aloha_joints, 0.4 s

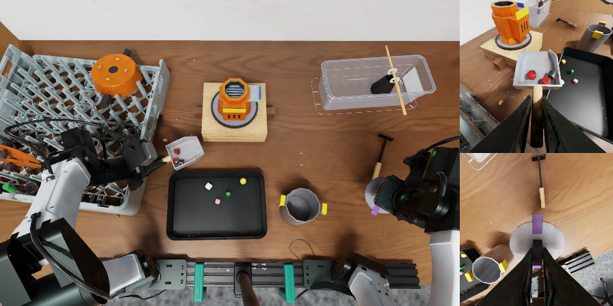R joints -20 55 53 -70 0 9, 178 -320 168, 28 -11 -95, -50 -87 -5, 14. L joints 23 87 48 -50 58 89, 274 217 121, 35 -76 -55, -91 -42 0, 14. Camera 64 35 789, 33 1 -94, 1 -100 0
[0.402, 1.514, 0.832, -0.865, 1.004, 1.549, 0.16, -0.341, 0.968, 0.930, -1.226, 0.001, 0.165, 0.16]

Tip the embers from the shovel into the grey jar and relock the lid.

[0.402, 1.514, 0.832, -0.865, 1.004, 1.549, 0.00, -0.430, 0.960, 0.937, -1.222, 0.002, 0.162, 0.00]
